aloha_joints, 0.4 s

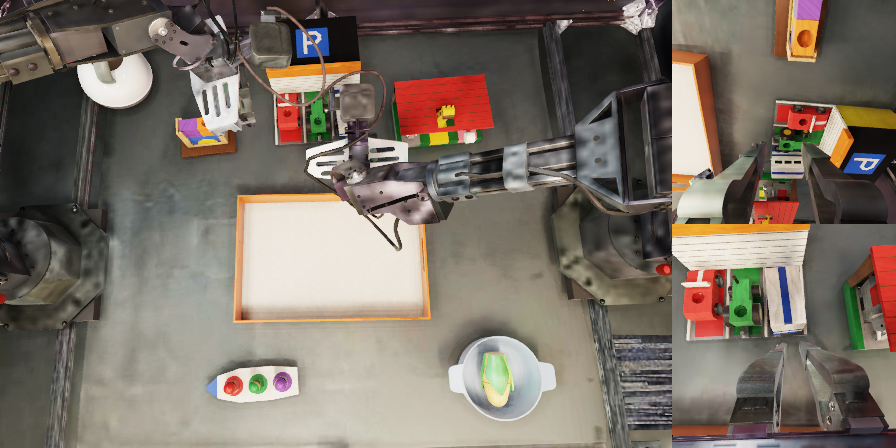R joints -6 27 13 -50 56 113, 186 -47 46, 66 2 -75, 3 -100 0, 14. L joints 33 4 16 -5 56 29, 212 113 134, 6 -28 -96, 99 14 2, 31. Camera -108 -17 725, 22 1 -98, -4 -100 -2
[0.572, 0.075, 0.276, -0.094, 0.976, 0.505, 0.49, -0.106, 0.464, 0.219, -0.881, 0.981, 1.974, 0.22]

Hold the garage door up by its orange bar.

[0.636, 0.152, 0.169, -0.130, 1.024, 0.608, 0.50, -0.091, 0.500, 0.220, -0.908, 0.979, 2.022, 0.20]
